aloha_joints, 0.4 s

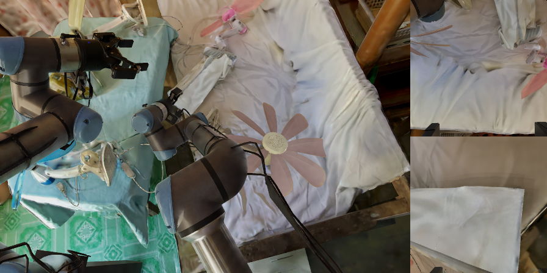R joints 127 -12 58 -169 -122 -30, 721 154 -49, 68 -15 -72, -58 48 -66, 88. L joints 69 -81 115 -176 -115 19, 608 162 402, 51 -65 -57, 79 62 0, 88. Camera 133 -114 1030, 37 10 -92, 12 -99 -6
[1.201, -1.405, 2.011, -3.065, -2.006, 0.333, 1.00, 2.214, -0.210, 1.011, -2.943, -2.134, -0.530, 1.00]

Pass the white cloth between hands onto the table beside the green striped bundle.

[1.201, -1.405, 2.011, -3.065, -2.006, 0.333, 1.00, 2.188, -0.128, 0.899, -2.925, -2.120, -0.556, 0.95]
